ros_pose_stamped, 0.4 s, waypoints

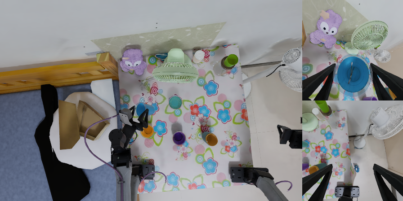R 276 -352 317, 50 -1 -87, 1 -100 2, 90. L 345 274 230, 85 -41 -33, -20 -83 53, 77. Camera 329 162 1057, 7 7 -99, 1 -100 -7
right_pose: {position: {x: 0.2763, y: -0.3524, z: 0.3167}, orientation: {x: 0.966, y: 0.009, z: 0.257, w: 0.007}}
right_gripper: {position: 0.0896}
left_pose: {position: {x: 0.3454, y: 0.2736, z: 0.2300}, orientation: {x: 0.814, y: 0.056, z: 0.501, w: 0.289}}
left_gripper: {position: 0.0771}

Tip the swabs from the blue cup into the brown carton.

left_pose: {position: {x: 0.3304, y: 0.3241, z: 0.2271}, orientation: {x: 0.797, y: 0.089, z: 0.501, w: 0.325}}
left_gripper: {position: 0.0756}
